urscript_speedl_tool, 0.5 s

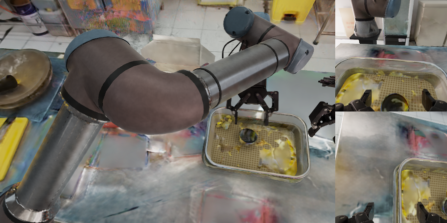R 371 646 313, -31 92 -22, -94 -27 21, 70. L 187 662 372, -10 58 -81, -99 1 13, 81. Camera 769, -8 83 55, 100 9 0

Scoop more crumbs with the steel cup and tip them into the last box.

speedl(in_tool([0.000, 0.000, 0.000, 0.00, 0.00, 0.00]), a=5) # right
rq_move(51) # right
speedl(in_tool([0.007, 0.000, -0.008, 0.01, 0.01, 0.00]), a=5) # left
rq_move(2) # left
